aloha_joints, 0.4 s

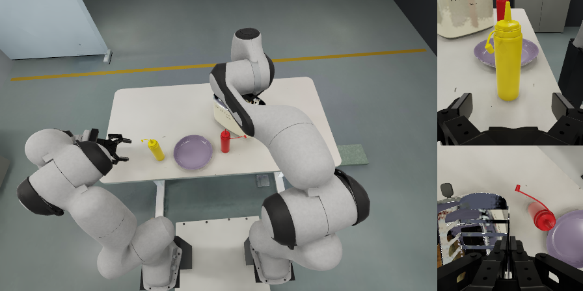R joints -6 -11 17 -111 3 102 105, 497 -135 300, 2 -1 -100, -65 76 -2, 2. L joints 29 20 13 -116 -47 78 105, 427 380 104, 0 -93 -37, -100 0 1, 85. Camera -82 -31 1036, 48 -1 -88, -5 -100 -2
[0.512, 0.346, 0.227, -2.031, -0.825, 1.368, 1.834, 1.00, -0.107, -0.186, 0.303, -1.938, 0.047, 1.774, 1.832, 0.02]

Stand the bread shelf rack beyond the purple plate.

[0.512, 0.346, 0.227, -2.031, -0.825, 1.368, 1.834, 1.00, 0.026, 0.147, 0.441, -1.587, -0.064, 1.714, 2.138, 0.00]
